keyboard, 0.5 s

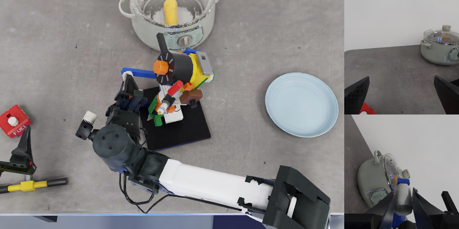R -94 638 360, -3 10 99, 43 -89 11, 21. L -317 615 247, 15 18 97, 99 -1 -15, 80. Camera 878, 0 91 41, 100 0 0

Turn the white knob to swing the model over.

R> a6 f34 s1 i4 e1 l13 x21 L> x1
